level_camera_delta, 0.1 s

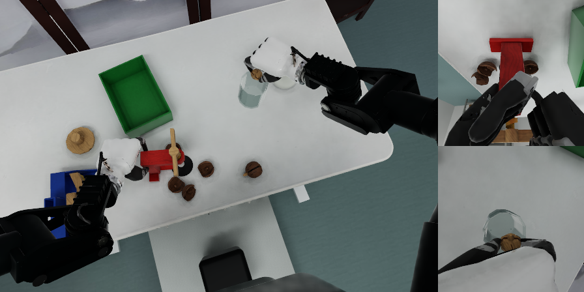R 94 690 386, -25 97 1, -69 -18 70, 26, tips -18 138 186, -14 180 189, -25 143 149, -46 147 143, -68 151 138. L -181 714 164, 49 87 5, -9 -1 100, 36, tips 44 115 189, 44 188 193, 49 130 148, 69 135 140, 89 138 129. Camera 810, 0 96 27, 100 0 0

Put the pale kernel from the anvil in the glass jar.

R499528497499500500483i500500500 L500500500500500500481t500499500i500500500
